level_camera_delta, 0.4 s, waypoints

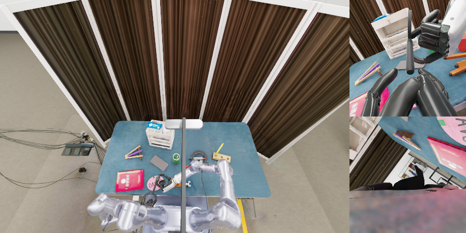R -122 1141 314, -73 23 64, -42 59 -69, 48, tips -16 92 121, -32 127 144, -31 74 86, -43 74 67, -58 71 57. L -158 1141 210, 21 5 98, 91 36 -21, 31, tips 20 95 118, 44 117 142, 34 77 77, 47 83 63, 62 81 51. Camera 1289, 0 79 62, 100 0 0

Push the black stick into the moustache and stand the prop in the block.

R652494515537507480452t500499501i500499500 L498500487499501500505t500500500i500500500
